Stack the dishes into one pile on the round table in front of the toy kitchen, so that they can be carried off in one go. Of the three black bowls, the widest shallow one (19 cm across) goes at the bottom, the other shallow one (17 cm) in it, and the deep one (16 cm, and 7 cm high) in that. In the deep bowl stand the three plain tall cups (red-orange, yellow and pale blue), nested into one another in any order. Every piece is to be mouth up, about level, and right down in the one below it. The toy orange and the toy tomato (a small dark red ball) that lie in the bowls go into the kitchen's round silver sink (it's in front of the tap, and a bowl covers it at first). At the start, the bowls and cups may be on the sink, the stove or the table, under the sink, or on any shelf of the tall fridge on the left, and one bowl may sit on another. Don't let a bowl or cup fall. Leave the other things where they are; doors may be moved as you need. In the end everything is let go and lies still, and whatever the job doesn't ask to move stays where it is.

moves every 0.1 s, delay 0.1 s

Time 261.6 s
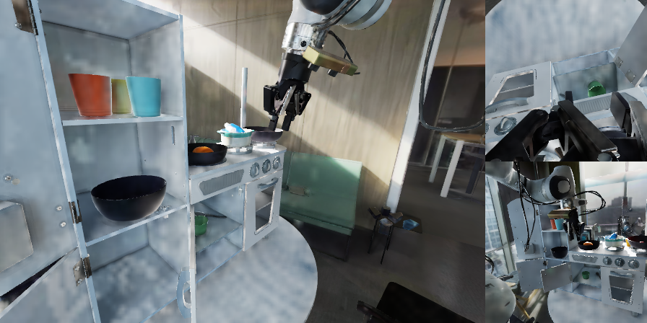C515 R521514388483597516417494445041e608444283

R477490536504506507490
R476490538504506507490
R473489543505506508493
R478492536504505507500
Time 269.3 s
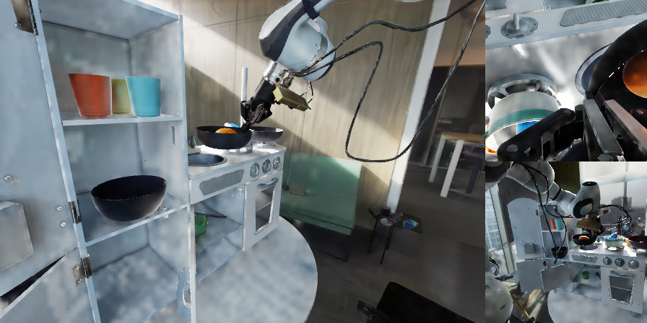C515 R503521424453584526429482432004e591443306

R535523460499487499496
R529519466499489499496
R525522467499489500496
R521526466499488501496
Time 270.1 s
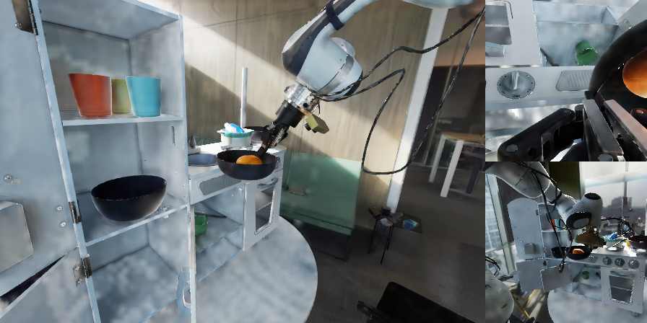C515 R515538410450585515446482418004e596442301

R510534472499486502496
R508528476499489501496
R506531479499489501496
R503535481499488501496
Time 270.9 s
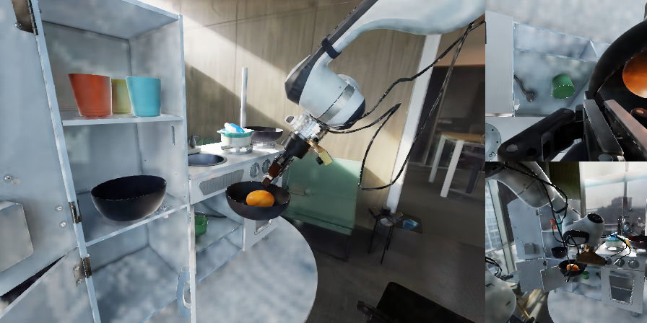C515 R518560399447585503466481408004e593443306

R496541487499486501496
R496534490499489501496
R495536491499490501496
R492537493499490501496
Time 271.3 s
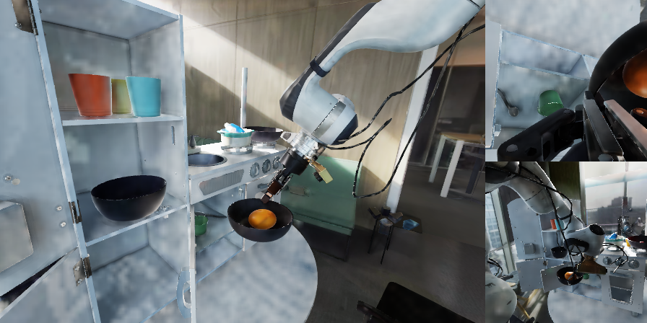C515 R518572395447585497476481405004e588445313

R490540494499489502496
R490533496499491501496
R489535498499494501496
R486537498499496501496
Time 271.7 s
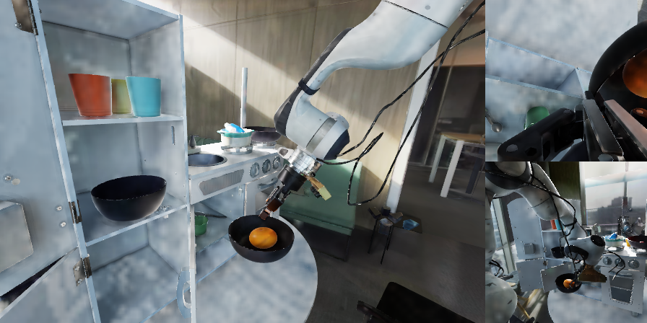C515 R517584392447585492484481403004e581448319

R484542497
R487535499
R487538501
R487540502
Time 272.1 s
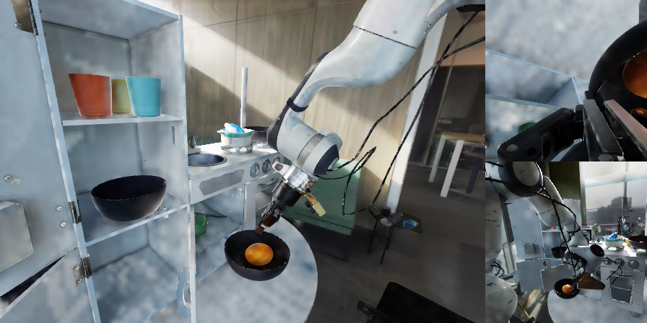C515 R513595390447584490486479403004e574452326

R485544502
R488537503
R488540503
R487541505
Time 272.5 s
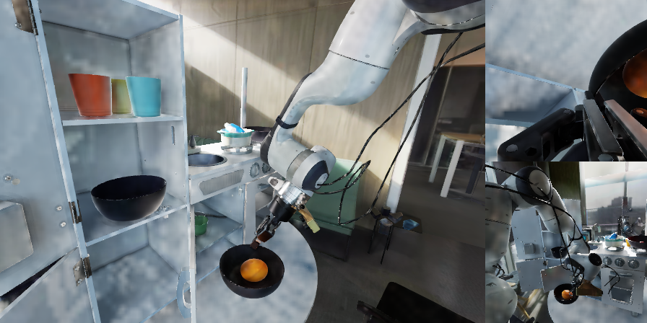C515 R511607388447584490486479403004e567458332

R486545504
R488538505
R488540505
R488542506
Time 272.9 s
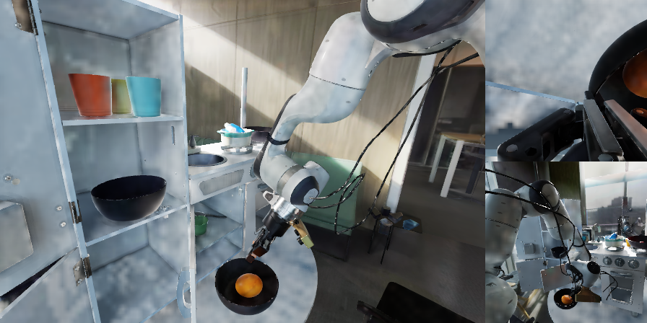C515 R508618387447584489487479403004e561466338

R487545506
R489539506
R491541506
R492539507
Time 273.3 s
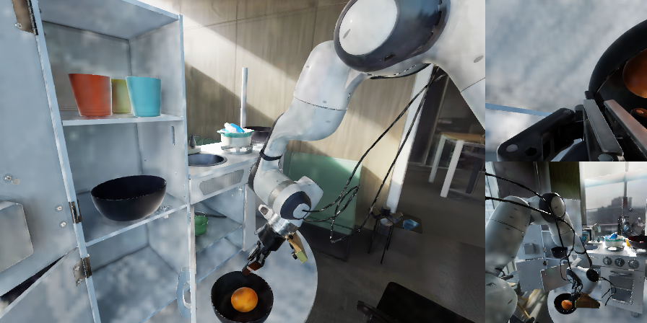C515 R505630387447584489487480403004e555474343

R492537507
R493533507
R494528507
R495523507
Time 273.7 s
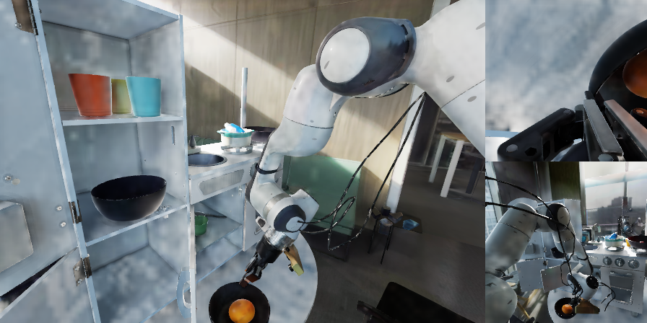C515 R504640387447584489487480403004e552482347

R496518507
R496514506
R496510505
R497509505
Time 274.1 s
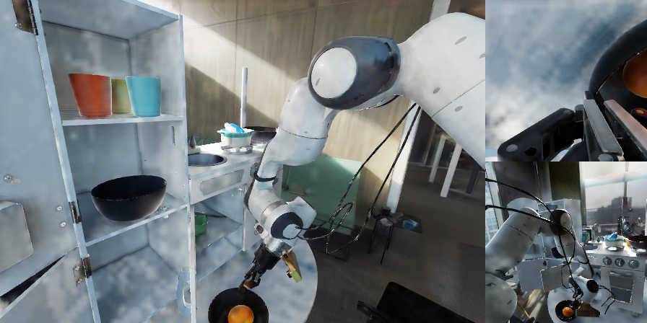C515 R504645388447584490487480403004e550486349

R497509504
R498510504
R498508504
R498505504
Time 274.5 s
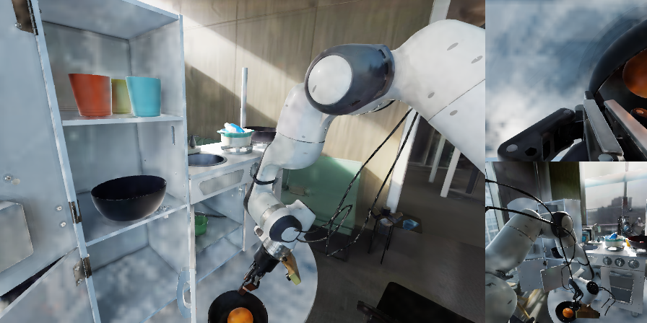C515 R503648388448584490487480403004e549489350

R498503504
R497500503
R497500503
R498500503
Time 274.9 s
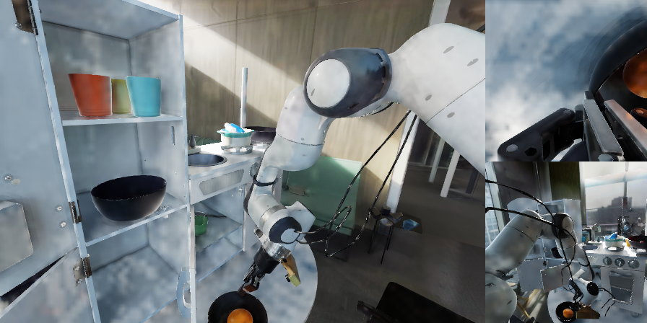C515 R503648388447584490487480403004e549489350

R500500502
R500500501501501501514
R500500500500500500512
R500500499500500500510
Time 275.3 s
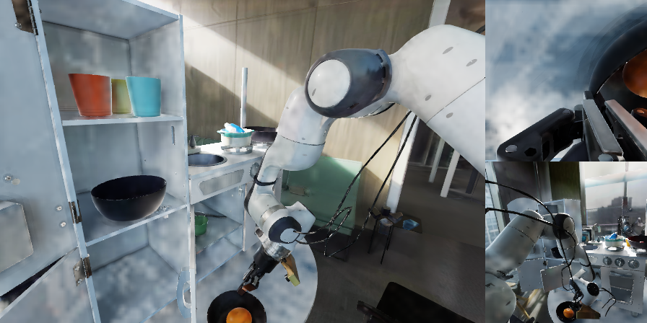C515 R503648389446584491486480403015e550490351

hold
hold
hold
hold
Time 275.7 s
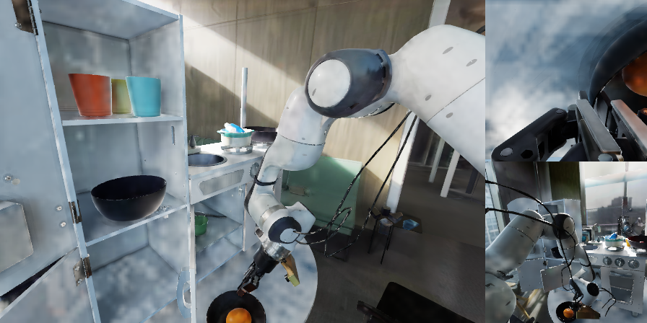C515 R503648389446584491486480403015e550489351

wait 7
R505490499
R509481500
R517463495500504498510
R524446490501508496510
R527435471501514493540
R525431453502519492540
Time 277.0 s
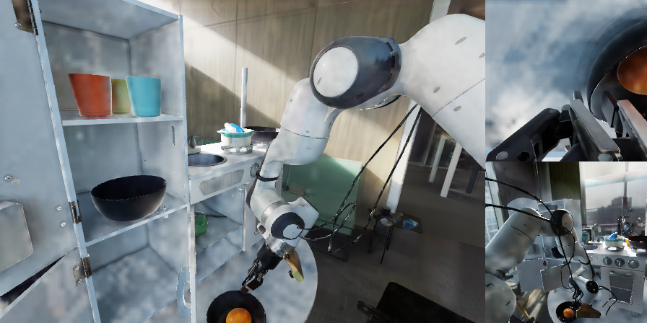C515 R508641389450586495481483403028e552482347

R517445454501515494540
R510459453500512495540
R507472462501509496540
R507480469501509497531
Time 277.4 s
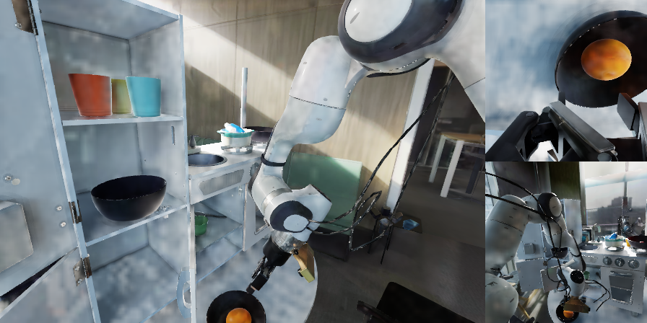C515 R511629376456590503466486407066e554470337

R506484475501508498522
R504486480501506499512
R502486488501505500500
R500490493502504500500
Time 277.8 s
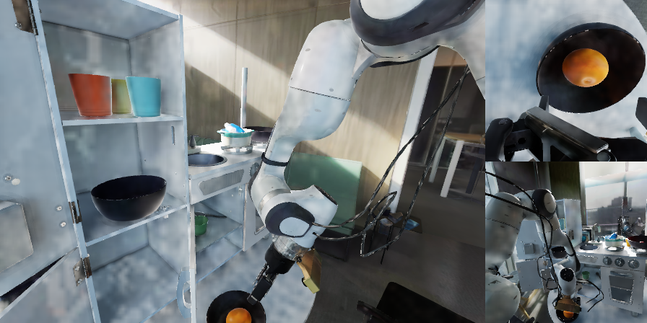C515 R513628368460591505459487409088e553467332

R498493496502503500500
R497496496502502501500
R496498497502502501500
R497501498502503500500
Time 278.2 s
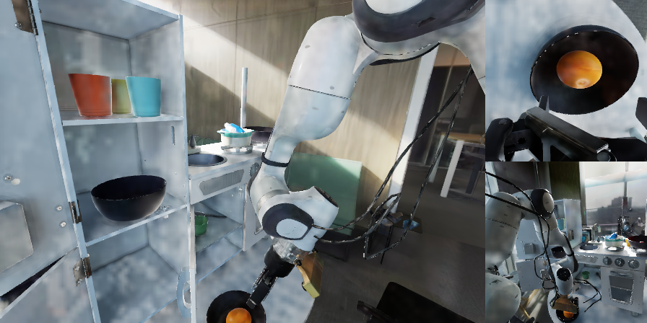C515 R512628366460592507458488410088e552467331

R497502499
R498501501
R499500503
R499499506
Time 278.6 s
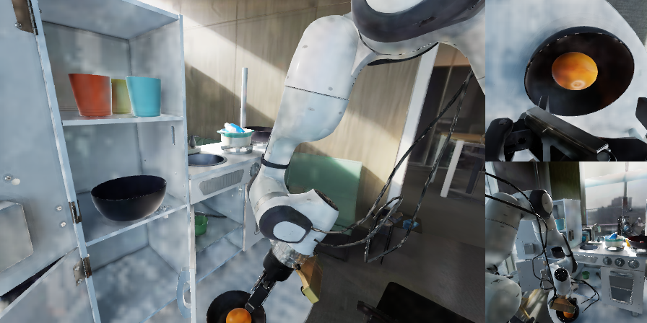C515 R511629364461592507457488411088e551467330

R499499507
R499499506
R498499505
R498499504
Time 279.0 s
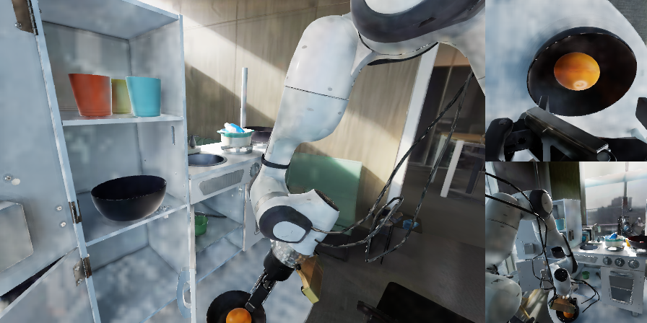C515 R512629366461592508456489411088e551467330

R498499502
hold
hold
hold
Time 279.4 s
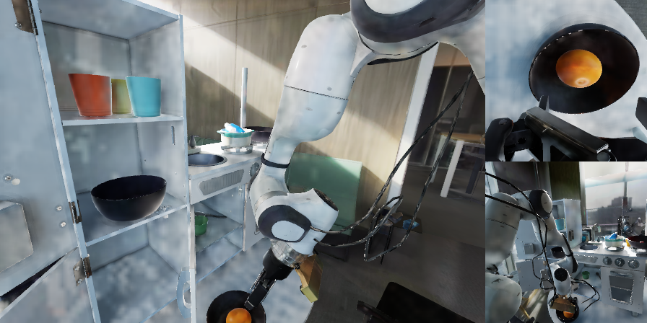C515 R511628366461592509455490411088e550467329

hold
R495509501501500499500
R490517503501500498500
R486530504503501494500
R484540505505501490500
R486543505504501491500
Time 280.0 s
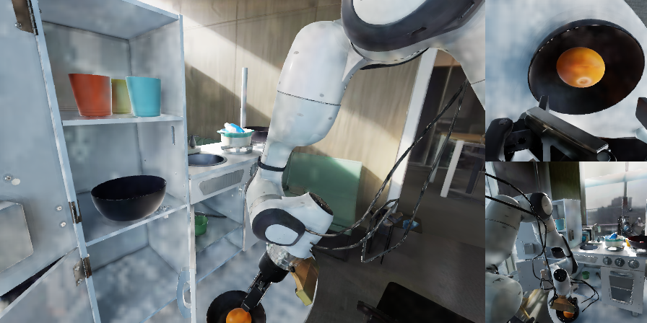C515 R508633367463592512454493411088e545472329

R487543504502500493500
R490539506501500495500e469538495
R494535510501501497500e475534498
R497524509
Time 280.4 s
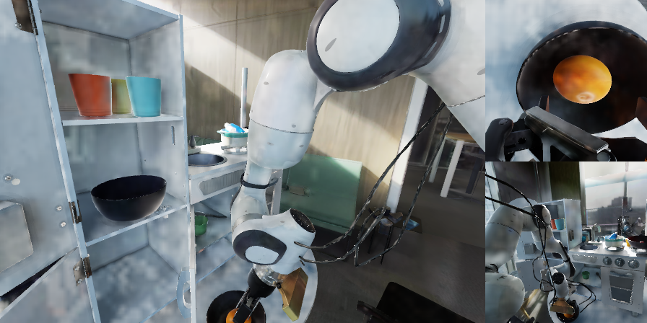C515 R505644368468594514456498410088e536481327

R495521506
R493519504
R493518503498503501500
R494515502498503501500
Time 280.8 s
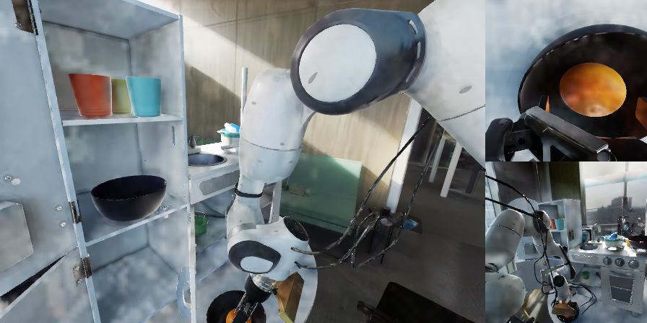C515 R503649369470594515456500410088e533487327

R495514501498502501500
R495513500498502501500
R495512500498502501500
R495512499498502501500
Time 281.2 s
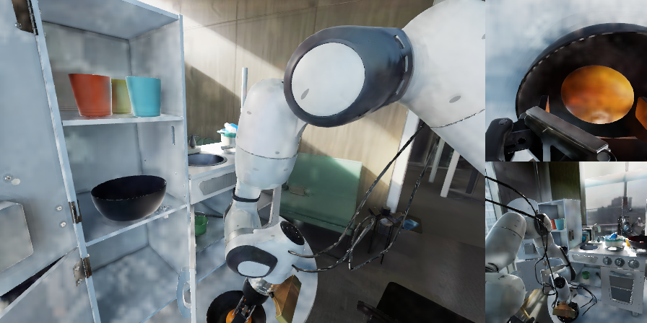C515 R502652370470594515456500410088e531490327

R495512499498503501500e493512497
R496510498498503501500e494509497
R497508498498502501500
R497505497498502501500
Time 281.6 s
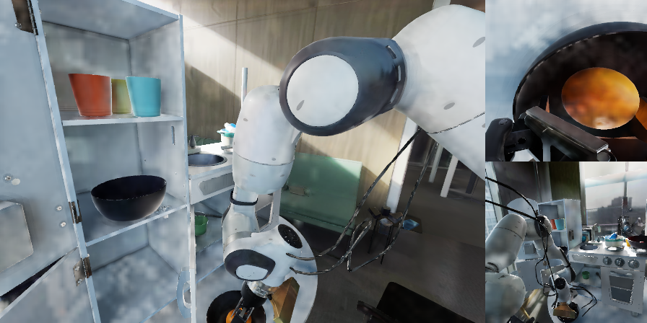C515 R502654371470594515456500410088e530492327

R498504498498502502500
R499503499498502502500
R499502499498502502500
R500502498
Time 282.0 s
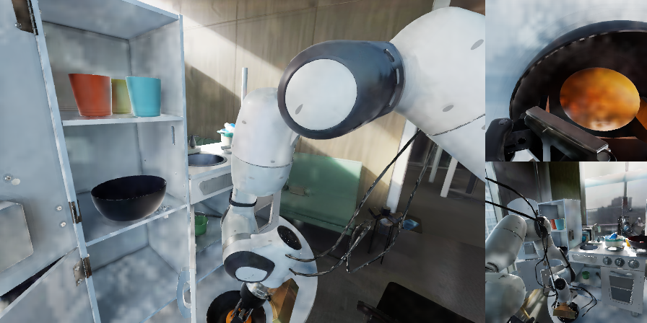C515 R501655371469594515455500411088e530493327

R500501497
R500500497499500500460
R501499498499500500460
R501499498499500500460
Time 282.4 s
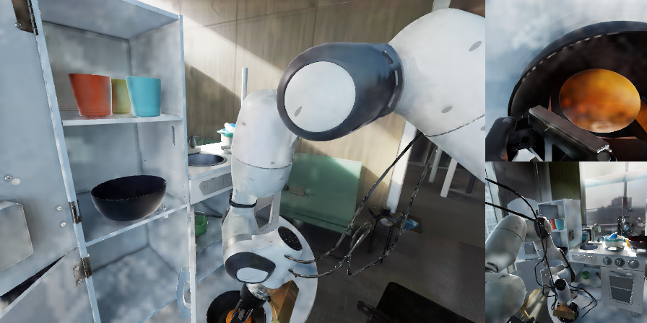C515 R501655370469594514454498411074e530493327

R501499499500500500460
R501500499500500500460
R501500499500500500460
R501500499500500500460
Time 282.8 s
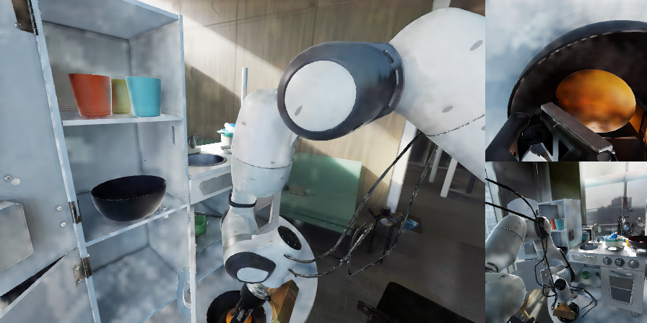C515 R501655370469594514454498411068e530493327

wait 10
R502491498
R503483497
R505471497
R504460498
R503444499
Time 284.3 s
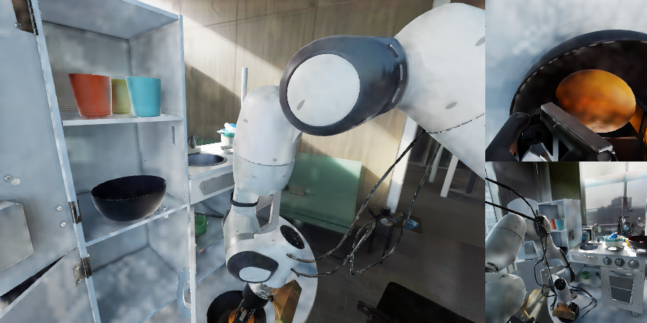C515 R503652369469594514453498412068e531489326

R505432499
R507419500500498500490
R508411500
R506429502e545445491
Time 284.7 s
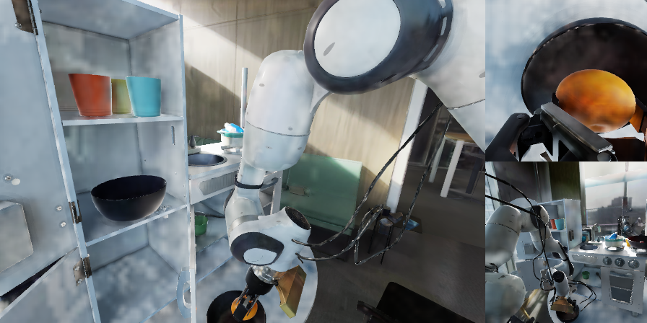C515 R505636368470595513455498411068e539477324

R507426505e550446489
R508423504
R507421505500500499490
R503431508
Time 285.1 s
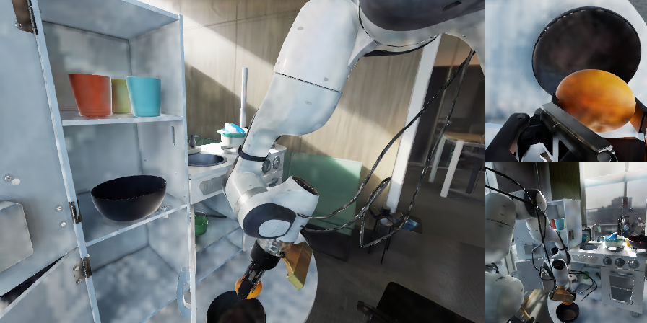C515 R507618368470595511456496410068e552463323

R503435513
R504443512503502501490
R503443513503502501490
R501447510503502501490
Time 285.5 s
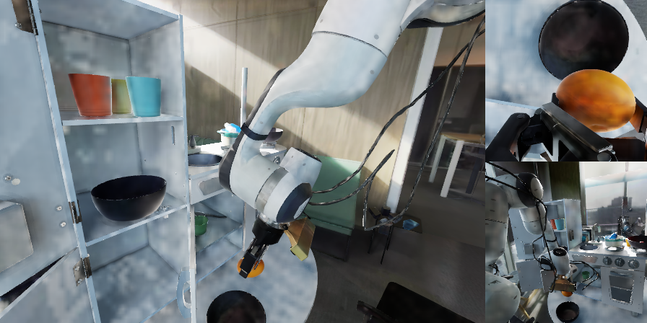C515 R508604370471595510456497410068e565454319

R498434512502502502490
R495423516
R492411520501501502490e569473458
R494425516501501503490e558480466
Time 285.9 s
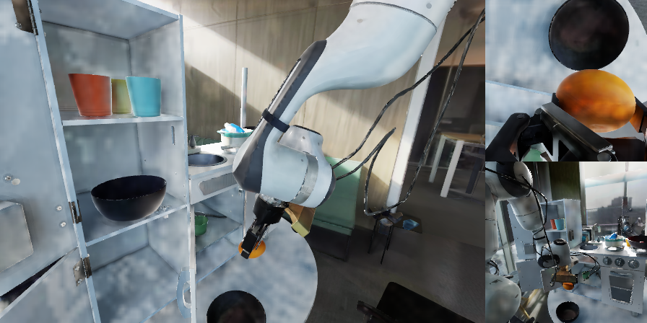C515 R507591374472595511457498410068e576448312

R492421520501502503490e554484468
R490419525501502502490
R484416533
R484434531502501502490
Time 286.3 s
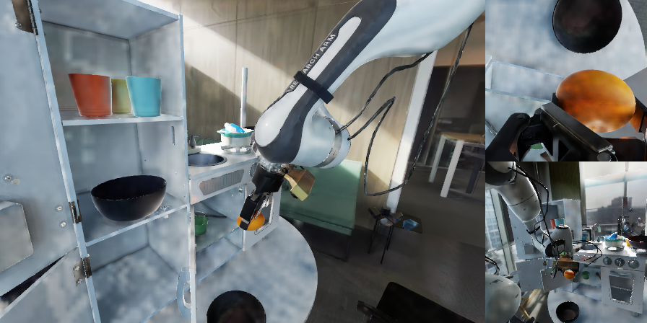C515 R505572377472595509457496410068e588443305

R481434537503501502490
R476436542
R470431550
R475444543
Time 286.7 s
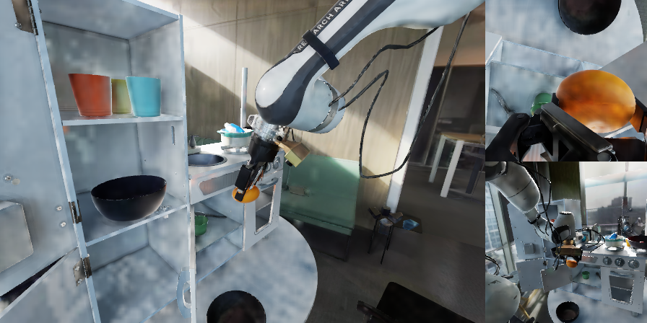C515 R500556385470595510458496410068e592443302

R471446548502501500490
R466449553
R462453557
R460458559
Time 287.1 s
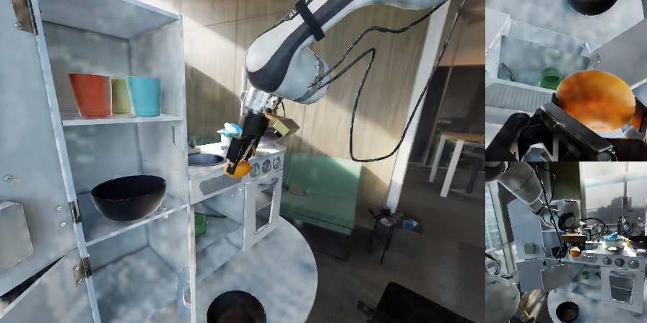C515 R493542394470595509458495409068e589443305

R462464557
R469473548
R469477547502501499490
R467478549
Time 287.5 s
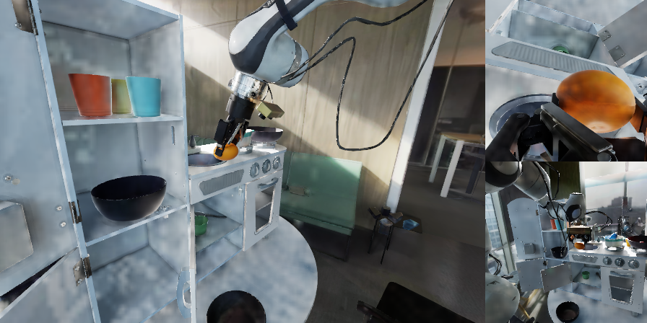C515 R485536404470595509458495409068e582446311

R464477552
R468479546
R467486547
R465491549
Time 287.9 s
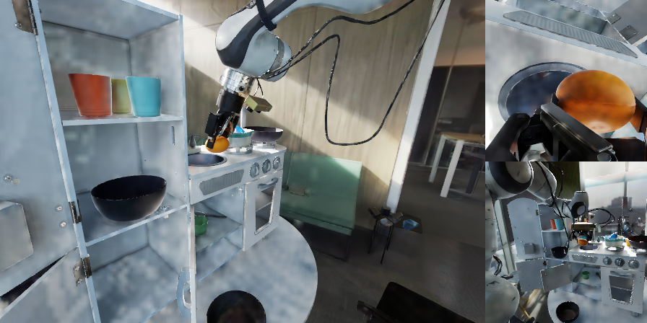C515 R477533412470595508459495409068e575449318

R461494552502501499490
R467495545
R472507540
R477519535
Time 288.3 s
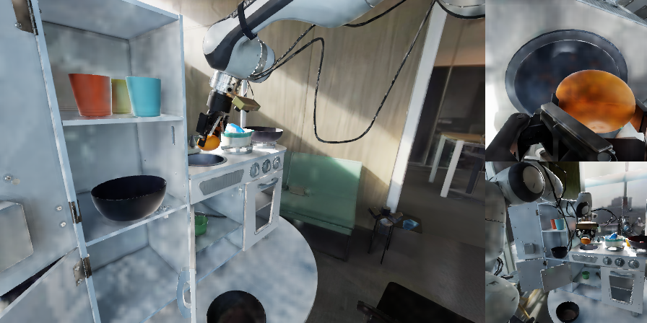C515 R470535421471595508459495409068e568455325

R481522530
R484524525503501501490
R486522523504501502490
R487517520504501503490
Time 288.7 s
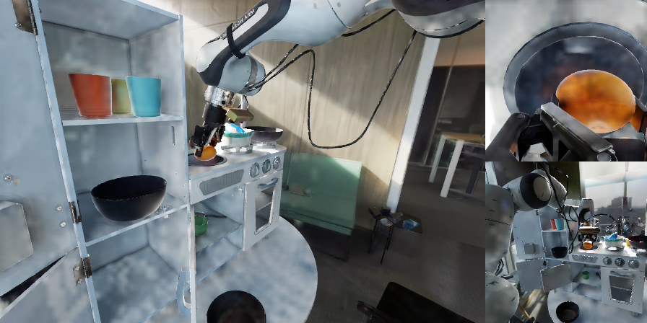C515 R468546424474596507459495409068e563459330

R488513517504501504490
R489509515504500504490
R490505513504500504490
R491503512504500504490
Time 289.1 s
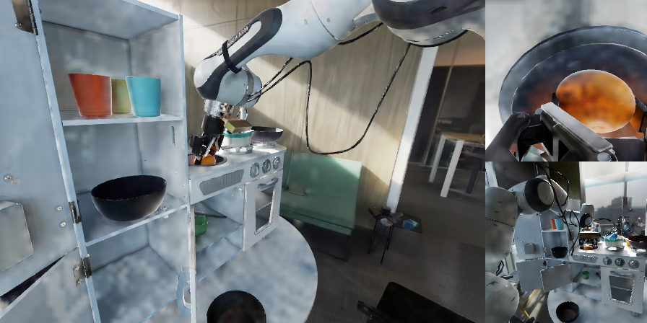C515 R467553425475596507458496409068e561462332

R492501512504500504490
R492500512504500504490
R492500511503499504490
R491500511503499504490
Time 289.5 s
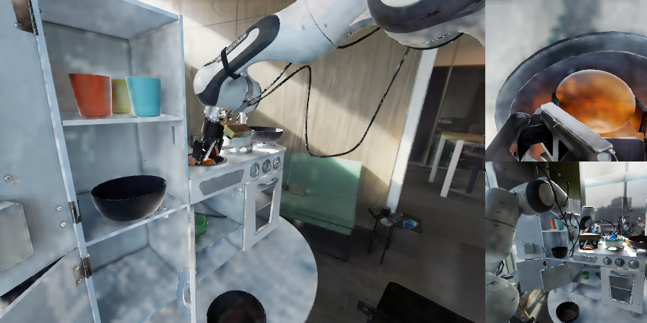C515 R467556425475596507457496410068e560462333

R491498511504499504490
R491495512504499504490
R492493512504499504490
R492491512504499504490
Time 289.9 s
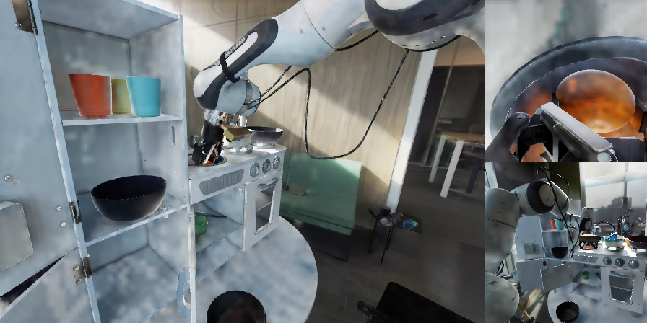C515 R467558425475596507458496410068e559463333

R492491512504499504490
R492491512504499504490
R494493509503499503490
R496494507501500502514
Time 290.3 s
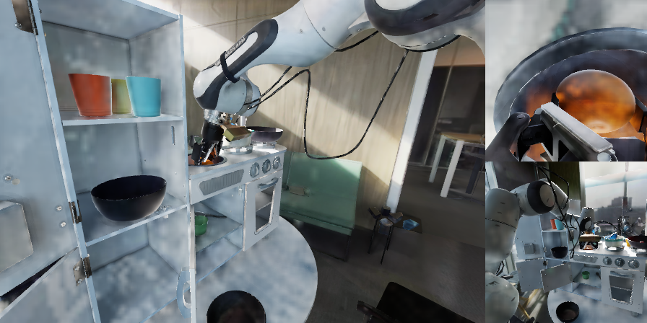C515 R466556427472596510458497409068e560463333

R497496504501500501512
R497497503500500501512
R497498501500500500505
hold
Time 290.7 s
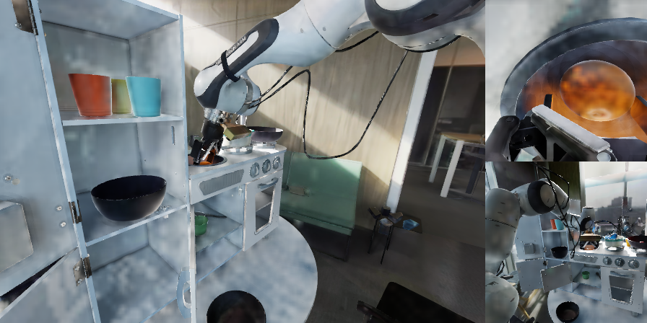C515 R465555428471595511458497409080e560463333

hold
hold
R501502500
hold
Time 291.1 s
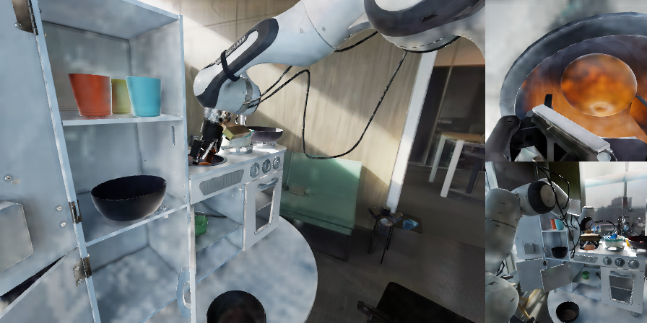C515 R465555428471595511458497409079e560463334

hold
hold
hold
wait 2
R503491499
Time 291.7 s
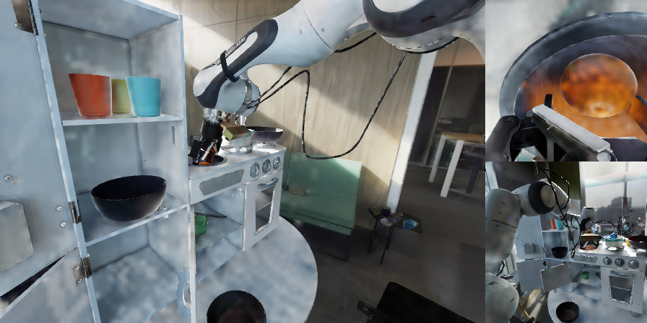C515 R465555428471595510458497409079e560463334

R504481499
R507469498
R509459497
R513447495
